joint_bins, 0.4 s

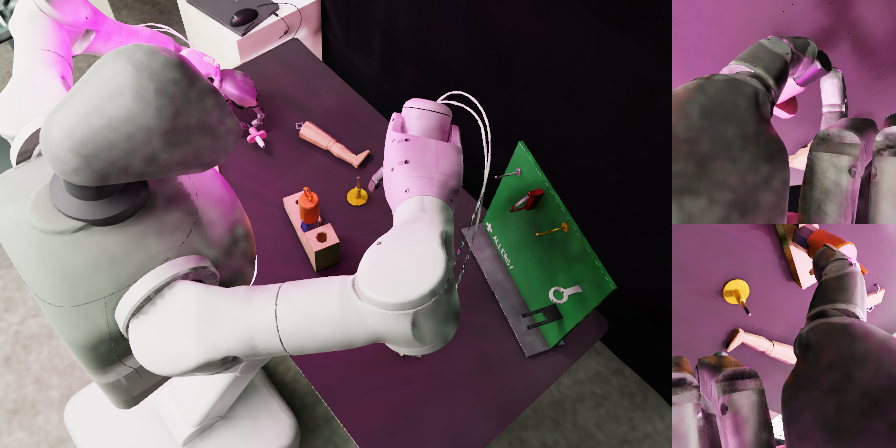R joints 121 -37 -31 89 -62 38 -9, 474 -114 268, -31 -2 -95, -92 -22 31, 94, tips -62 -44 199, -62 -157 197, -26 -78 97, -6 -81 91, 13 -87 80. L joints 95 -67 -46 85 -97 -16 8, 425 350 45, -1 -8 -100, 99 -16 0, 12, tips -46 88 189, -47 109 191, -28 80 95, -8 83 91, 11 89 81. Camera -20 -527 1156, 33 39 -86, 77 -64 0

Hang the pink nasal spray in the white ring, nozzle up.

130 157 159 115 78 103 144 255 128 128 128 128 128 128 128 128 128 128 128 128 128 128 128 128 128 128 128 128 128 128 0 128 128 128 128 128 128 128 128 128 128 128 128 128 128 128
